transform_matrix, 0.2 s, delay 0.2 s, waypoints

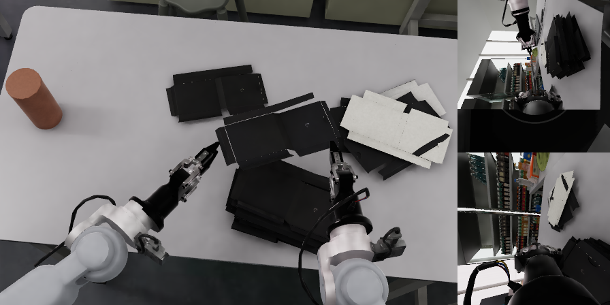R 559 -200 152, 95 21 -24, -22 -10 -97, 0. L 516 25 149, 83 -53 -14, -11 9 -99, 35. Camera 141 -54 1117, 36 5 -93, 14 -99 0
right matrix: 0.225 -0.224 0.948 0.559 -0.973 -0.101 0.207 -0.200 0.050 -0.969 -0.240 0.152; gripper: 0.000
left matrix: -0.542 -0.106 0.833 0.516 -0.840 0.094 -0.535 0.025 -0.022 -0.990 -0.140 0.149; gripper: 0.035

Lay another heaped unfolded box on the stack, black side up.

right matrix: 0.225 -0.224 0.948 0.559 -0.973 -0.100 0.207 -0.201 0.048 -0.969 -0.240 0.152
left matrix: -0.549 -0.105 0.829 0.539 -0.835 0.102 -0.540 0.009 -0.028 -0.989 -0.144 0.146; gripper: 0.028
